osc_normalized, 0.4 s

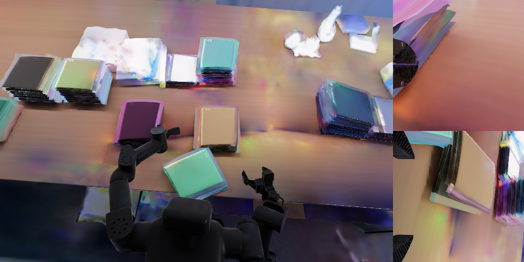R 376 -333 191, 80 21 -56, 26 -97 2, 105. L 686 267 24, 63 21 -75, -72 -21 -67, 0. Camera 17 -22 1331, 45 2 -89, 7 -100 1

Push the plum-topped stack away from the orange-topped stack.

[-0.096, 0.154, -0.050, -0.025, 0.052, 0.129, -0.80, -0.076, -0.140, 0.084, -0.028, 0.010, -0.013, 1.00]
